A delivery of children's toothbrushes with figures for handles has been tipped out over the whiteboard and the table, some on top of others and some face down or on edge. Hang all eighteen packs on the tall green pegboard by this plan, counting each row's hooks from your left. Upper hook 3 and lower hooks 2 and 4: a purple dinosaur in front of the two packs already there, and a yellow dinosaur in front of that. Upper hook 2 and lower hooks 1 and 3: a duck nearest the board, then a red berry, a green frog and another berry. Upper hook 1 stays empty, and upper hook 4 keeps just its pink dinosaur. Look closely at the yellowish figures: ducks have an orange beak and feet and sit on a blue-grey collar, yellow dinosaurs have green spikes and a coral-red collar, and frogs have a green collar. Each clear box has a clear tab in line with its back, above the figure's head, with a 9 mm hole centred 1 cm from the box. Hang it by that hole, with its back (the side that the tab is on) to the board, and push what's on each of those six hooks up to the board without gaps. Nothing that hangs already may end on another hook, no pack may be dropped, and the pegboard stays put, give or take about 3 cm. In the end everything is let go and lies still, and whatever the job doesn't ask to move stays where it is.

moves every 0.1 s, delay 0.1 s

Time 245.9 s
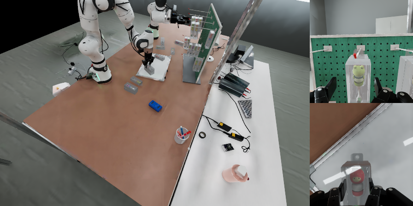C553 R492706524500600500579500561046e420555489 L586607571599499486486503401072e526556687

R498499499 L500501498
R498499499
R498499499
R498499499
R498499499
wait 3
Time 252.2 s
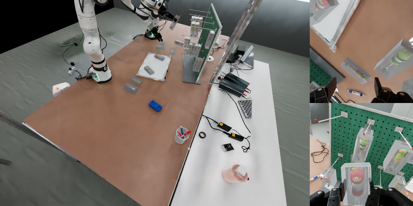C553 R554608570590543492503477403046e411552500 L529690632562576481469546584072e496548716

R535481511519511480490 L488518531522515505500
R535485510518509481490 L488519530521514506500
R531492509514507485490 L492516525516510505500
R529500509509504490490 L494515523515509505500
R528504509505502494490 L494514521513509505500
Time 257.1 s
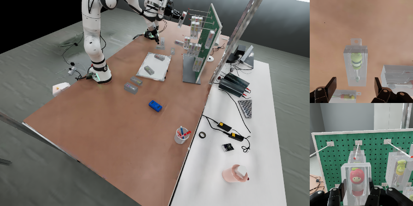C553 R569602570596523486485500401046e421558504 L523702646547588498504500600072e502547712

R509503506
R509502506
R510502506
R509502506
R508502505
R506502504
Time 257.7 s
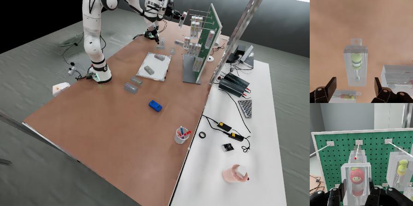C553 R571603571596523486485500401046e423559505 L523702646547588498504500600072e502547712

R503501503
R501500502
hold
R498498501
R498498500
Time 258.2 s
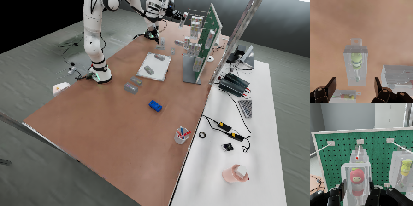C553 R573604572596523486486501401046e424560505 L523702646547588498504500600072e502547712

R498499499
R498499499
R498499499
R498499499
R498499498
R498499498
R498499498
R498499499
R498499499
R498499499
R498499499
R498500499
R498501499
R498502499
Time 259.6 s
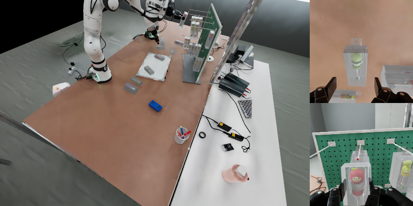C553 R573603572596523487486501401046e424560505 L523702646547588498504500600072e502547712

R498502499
R498502499
hold
hold
hold
hold
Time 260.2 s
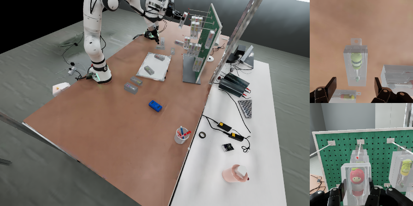C553 R572604572596523487486501401046e424560505 L523702646547588498504500600072e502547712

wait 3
R501500500
R502501500
R502501500
R503501500
R503501501
R503502501
R503502502
R503502502
R504502502
R504502502
R504502502
R504503502
R504503502
R505503502
R505502502
R505501502
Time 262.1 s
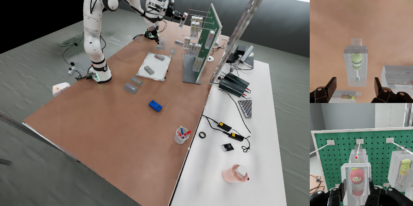C553 R573604571596523487486500401046e424560505 L523702646546589498504500600072e502547712

R505499502
R505499502
R505499502
R506499502
R506500502
R507501502
R508502502
R509503502
R511503502
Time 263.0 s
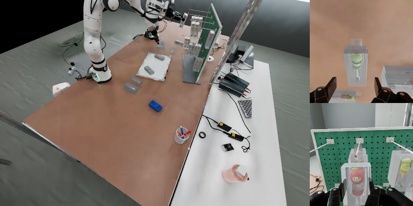C553 R573605571596523486486499401046e425560505 L523702646546589498504500600072e502547712

R512504502
R513504502
R514503501
R515503501
R515502501
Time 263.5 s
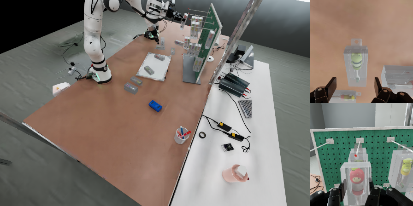C553 R574606571596523486486499401046e426561505 L523702646546589498504500600072e502547712

R513503501
R510502502
R507500502
R505498502
R505498503
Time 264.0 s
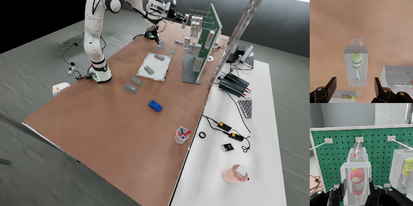C553 R577607570596523486486500401046e428562505 L523702646546589498504500600072e502547712

R504498503
R504498503
R503499502
R502500502
hold
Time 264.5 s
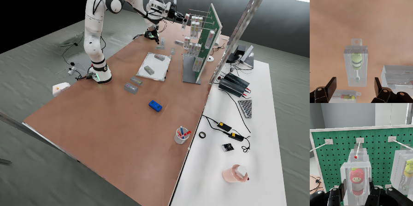C553 R578606571596523487486501401046e428563505 L523702646546589498504500600072e502547712

hold
hold
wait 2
R510499498499500496490
R521499496499501493490
R532501495499501488490
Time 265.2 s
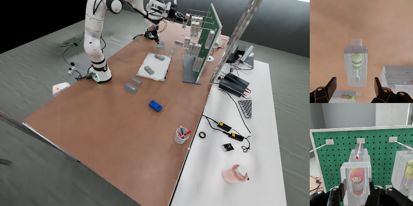C553 R579606571597522487487499401046e430564506 L523702646546589498504500600072e502547712

R540503494500502484490
R543503494500502483490
R541503496501503484490
R530501498501502488490
R526498499502502492490
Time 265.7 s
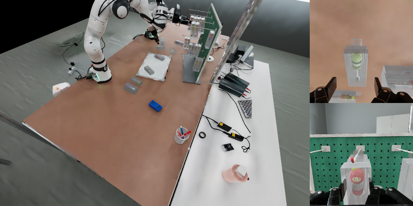C553 R592608568599505487487497401046e437571508 L523702646547589498504500600072e502547712

R522496499503502495490
R521496498503502497490
R516496498503501497490
R514498498
R513498498
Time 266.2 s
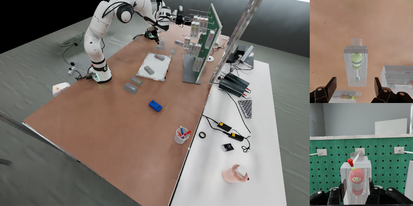C553 R599608568599501486486499401046e443577510 L523702646547588498504500600072e502547712

R513498498
R511498499
R512498499
R512499499
R512499498
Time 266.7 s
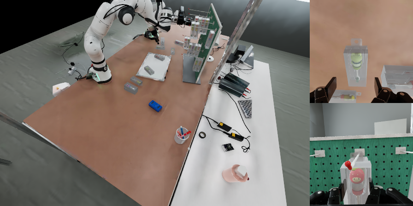C553 R602608567599500485485500401046e445580511 L523702646547588498504500600072e502547712

R510499498
R508499497
R506500497
R505500497
R505500498
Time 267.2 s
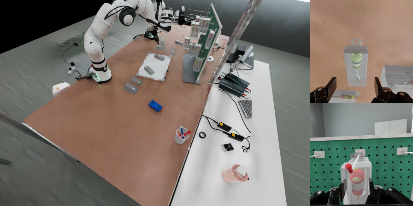C553 R603608568599500485485500401046e446581511 L523702646547588498504500600072e502547712

R505500498
R504500498
R504501498
R503501498
R503501498
R502501498
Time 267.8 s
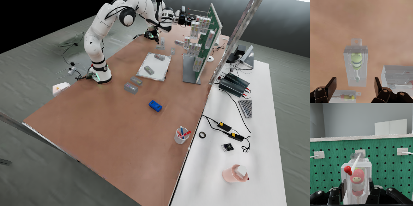C553 R604608567599499485485500401046e446582511 L523702646547588498504500600072e502547712

R502501498
R501501498
R501502498
R501502498500500500527 L506513500
R501502498500500500527 L511523500
R501502498500500500527 L510526501
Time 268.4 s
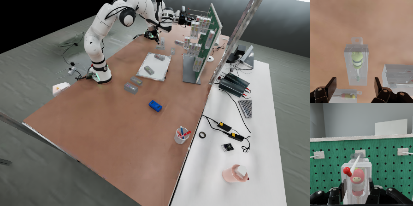C553 R604608567599500486486500401049e446582511 L525703645548587496505502600072e503547711

R492501500500500500519 L506530501503498503500
R483499504500500500506 L503528499503498504500
R477498506 L502525498503499503500
R473498505 L502522499502499503500
R471497502 L502519500502499503500
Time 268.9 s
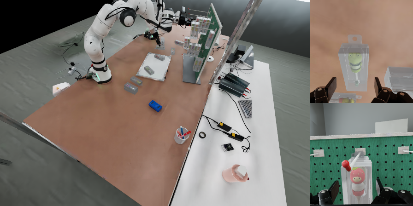C553 R604609568599500486486500401072e447582511 L529710646549587496505502600072e512549700

R471494500 L501516500502499503500
R471493498 L501514501
R474493497 L500511501
R477494496 L501511501
R480495495502502499500 L501512501
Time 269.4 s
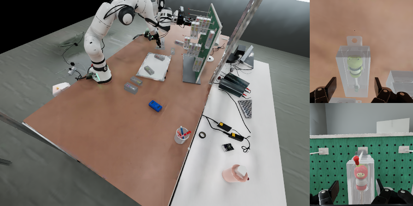C553 R601609569599501487487498401072e444579511 L530713645548588497505501600072e517551695

R482495495502502499500 L501513501
R483498497 L500512502
R485504499 L498510502
R489511499 L498508502
R493516499 L498507502
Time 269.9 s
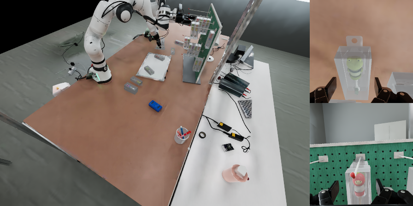C553 R597604568599498485485501401072e442576510 L531715645548588497505501600072e519552692

R498515499 L498506502
R501510500 L498506503
R503503500 L498505502
R503499501 L498504501
R503498502 L499503500500500501460
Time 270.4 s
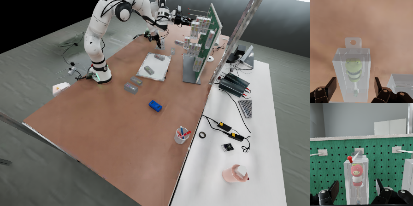C553 R595608568599500485485500401072e440574510 L531716646547588498504500600072e520553691

R503498502 L499501500500500500460
R503498502 L499500500500500500460
R503498502 L500499500499500500460
R503498502 L500499500500500500460
R503499503 L500499500500500500460
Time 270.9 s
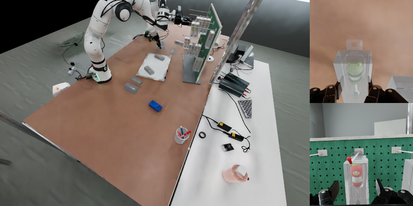C553 R595608568599500485485500401072e440574510 L531717645546589498504500600047e521553690

R503501502 L500499501500500500460
R502502502 L500499501500500500460
R502503502
R502503502
R502503502
R502502501
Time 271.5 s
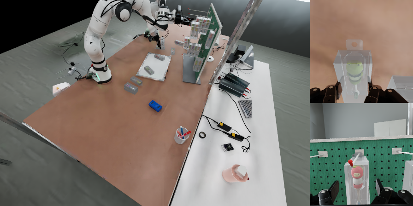C553 R595607568599500485485500401072e441574510 L531717645547589498504500600046e521553690

R502502501
hold
hold
hold
hold
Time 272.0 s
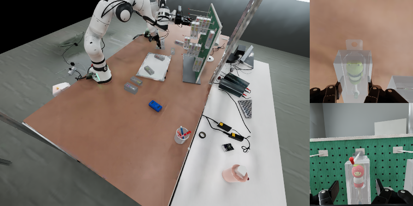C553 R596608568599500486486501401072e441575510 L531717645547589498504500600046e520553691

hold
R491492500 L500491501
R482485501 L500484501
R474477502 L500476501
R467472501 L500469501
R460468495 L503468499496496498490
R456466490 L506468500493493496490
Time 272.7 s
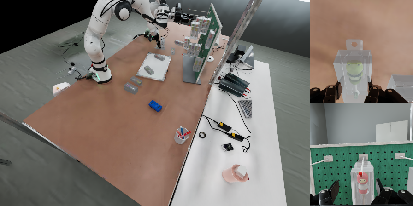C553 R593602571599499487487501401072e438573510 L530715644545590500502499600046e519552692

R454465485 L507472503491489495490
R460475484 L504477506492491496490
R459477483 L504480505492489496490
R457478482499502502500 L505481504491488496490
R454476482499502502500 L507481501490486496490
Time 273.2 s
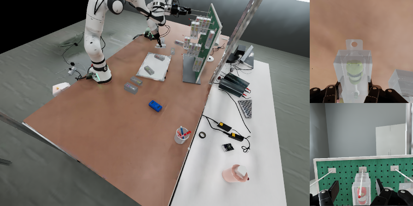C553 R583588571599498487487501401072e429564507 L532710642547588498492507599046e515550697

R460481483 L506482502492489496490
R469490484500502502500 L510480499490486495490
R478500485500502503500 L513478496488483494490
R485507486500502503500 L516477492485480494490
R488509488500502503500 L517476489483478494490
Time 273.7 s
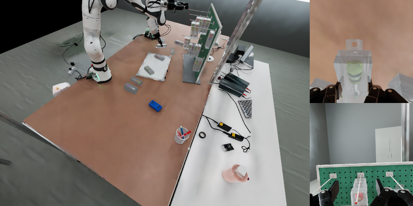C553 R575581569599497487487501401072e422558505 L534709641549587497475518595046e514550698

R488508489500502503500 L518476487482478494490
R488506490 L519476486482478494490
R489504491 L519475485482479494490
R490502492 L520475485482480494490
R493502494 L520475485482480494490
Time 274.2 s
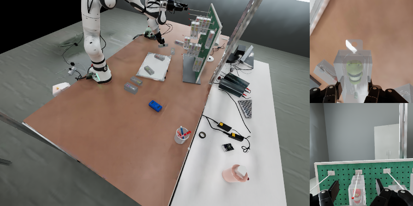C553 R574582567599500486486501401072e420557504 L538705636553585495450536578046e514550699

R497501497 L520475485481480494490
L519475485481480494490
R502500500 L519475485481480494490
R503500501 L518474485481481495490
R503500501 L518474485481481495490
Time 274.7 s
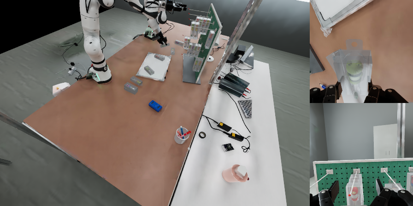C553 R572583566599500485485500401072e418556503 L544701630557582493433552552046e514550699

R503501502 L518474486481481495490
R503501502 L518474486481480495490
R503501502 L517474486481480495490
R503501502 L516474486481481495490
R503501502 L515474487481481496490
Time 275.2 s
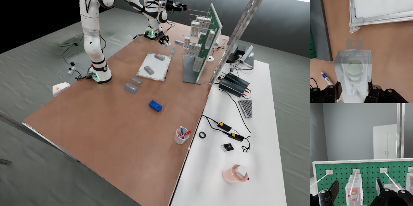C553 R572582566599500485485500401072e418556503 L549696625562578491424562520046e514550699

R503501502 L515474487481481496490
R503501502 L515474487481481496490
R502500502 L515473488480481496490
R502499502 L514473488480481496490
R502498502 L513473488480481496490
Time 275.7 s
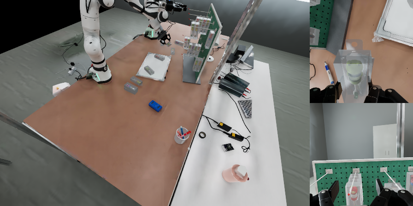C553 R572583566599501485485500401072e419556503 L554691620566574490425564485046e514550699

R502498502 L513472488481481496490
R501498502 L512472488481481496490
L511472489480481497490
L509473490480481497490
L509473491480481498490
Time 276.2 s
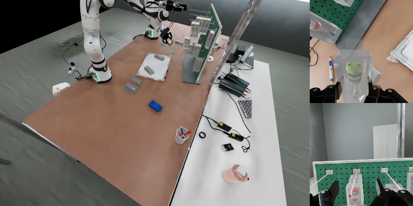C553 R572583566599500485485500401072e419557503 L559685615570570489434558453046e514550699

L509473491480481498490
L508472492480481498490
L508472492480481498490
L508472493480482498490
L507472494480482499490
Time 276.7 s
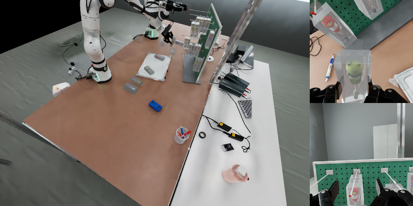C553 R572583566599500485485501401072e419557503 L563679610574566488449543426046e514550699

L507472495479482499490
L508471496479482499490
L508471496479481500490
L509471497479482501490
L510473498479482501490
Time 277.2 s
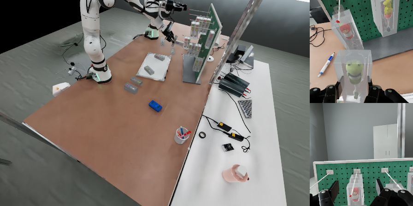C553 R572583567599500485485501401072e419557503 L566674606576564488468521408046e515550699

L509475501481483502490
L506478502485487502490
L504482503490492501490
L503486503494495501490
L503488503497497501490
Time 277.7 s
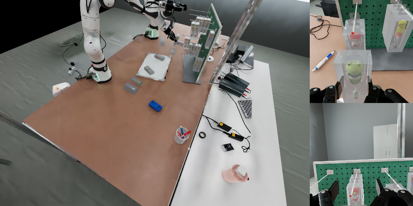C553 R572583567599500485485501401072e419557503 L571671605577563489483503401046e515550699

L504490502
L503491501
L500491500
L498491499
L496491499
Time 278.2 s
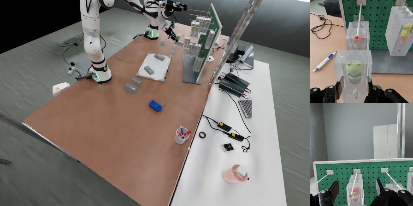C553 R572583567599500485485501401072e419557503 L574671606577563490486501401046e516550700

L496491499
L496491499
L496491500
L497491501
L497492503
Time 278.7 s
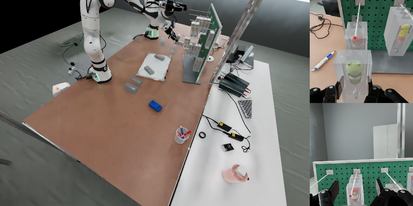C553 R572583566599500485485500401072e419557503 L573670605577563489485500401046e516550700

L497494504
L497497504
L497500504
L497502504
L498503504
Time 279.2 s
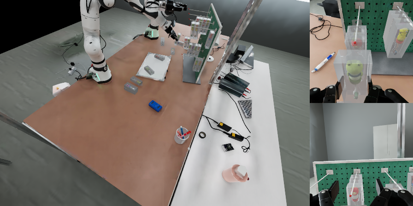C553 R572583566599500485485500401072e419557503 L573668605577563489485500401046e514549701

L499502502
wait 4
L502499499
L504499498
L506500498
L507500498
L507501498
L508501498
L508502497
L508502497
L508502496
L508502496
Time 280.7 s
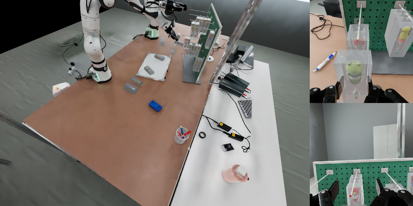C553 R572583566599500485485500401072e419557503 L573669606577563489486500401046e514549702

L508503496
L508503496
L508503496
L508503495
L508503495
L508504495
L506504494
L504504494
L502505493
L502505493
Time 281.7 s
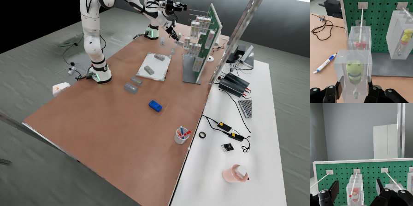C553 R572583566599500485485500401072e419557503 L575668606577563489486500401046e515549701

L502505494
L502506495
L502506497
L501504498
hold
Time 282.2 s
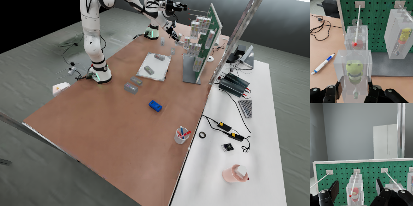C553 R572583566599500485485500401072e419557503 L576670605577563489485501401046e516550700

hold
L500498501
L500497501
L499498502
L499498502
L499498502
L499498502
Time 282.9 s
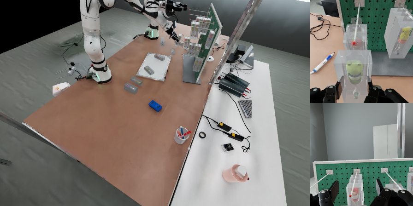C553 R572583566599500485485500401072e419557503 L576670604577563489485500401046e517550699

L499498502
L499498502
L499498502
L499498502
L499498502
L499498502
L499498502
L499498502
L499498502
L499498502
L499498502
L499498501
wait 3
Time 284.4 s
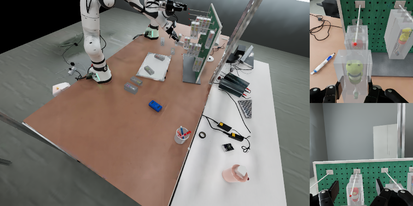C553 R572583566599500485485500401072e419557503 L576670605577563489485500401046e516550700

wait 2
L501502500
L502503500
L502504500
L503504500
L503504499
L504504499
L504504499
L504504499
L505504499
L505504499
L505505499
L503505498
L502506498
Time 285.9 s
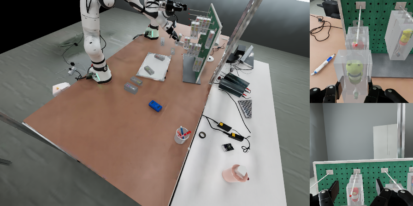C553 R572583566599500485485500401072e419557503 L577669605577562489485500401046e516550700

L501506497
L501506497
L501506497
L502506497
L502504497
L503502496
L503501496
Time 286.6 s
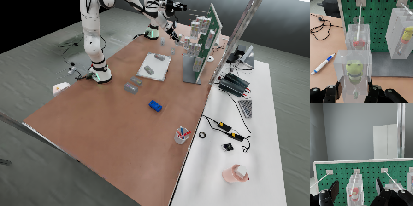C553 R572583566599500485485500401072e419556503 L577671605577563489485501401046e517550699

L503500496
L503501497
L503501497
L503502498
L503502498
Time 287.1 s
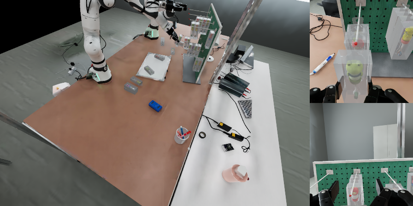C553 R572583566599500485485500401072e419556503 L578672605577563489485501401046e518550698

L503503497
L504503497
L504503497
L505503497
L506502497
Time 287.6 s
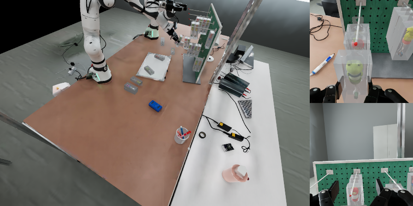C553 R572583566599500485485500401072e419556503 L580673605577563489485501401046e519551698

L506501496
L506500496
L505499497
L503499497
L501499497
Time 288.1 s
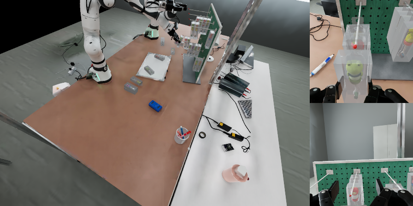C553 R572583566599500485485500401072e419556503 L582674604577563489486500401046e520551697

L500499498
L500499498
L500498498
L500499498
L500499498
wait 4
R489508493494499505500 L513500498499501496490
R477515487489499511500 L526499496499501492490
